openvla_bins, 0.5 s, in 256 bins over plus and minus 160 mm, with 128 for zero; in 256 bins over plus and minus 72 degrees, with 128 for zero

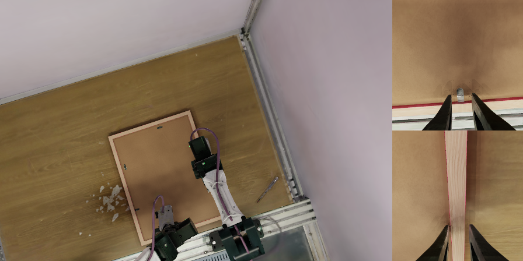R 40 133 1192, 1 9 100, 96 -30 1, 13. L -93 368 1167, -1 8 100, 97 -25 3, 13. Camera 1233, 0 -8 -100

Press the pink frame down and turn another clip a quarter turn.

128 128 128 128 128 128 33 128 127 127 129 128 128 34
